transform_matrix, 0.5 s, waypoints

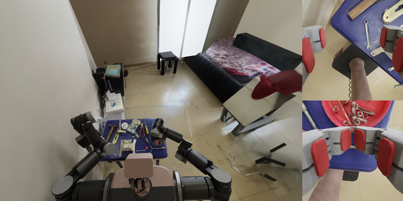R 406 -108 38, 1 1 -100, 10 -99 -1, 13. L 345 417 164, 1 -2 -100, 65 -76 2, 106. Camera -84 -58 1225, 67 0 -74, -3 -100 -3
right matrix: 0.995 0.101 0.013 0.406 0.100 -0.995 0.008 -0.108 0.013 -0.007 -1.000 0.038; gripper: 0.013
left matrix: 0.759 0.651 0.012 0.345 0.651 -0.759 -0.016 0.417 -0.001 0.020 -1.000 0.164; gripper: 0.106

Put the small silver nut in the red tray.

right matrix: 0.950 0.266 0.165 0.463 0.262 -0.964 0.049 -0.092 0.172 -0.003 -0.985 0.028
left matrix: 0.758 0.652 0.015 0.346 0.652 -0.758 -0.014 0.417 0.002 0.020 -1.000 0.164
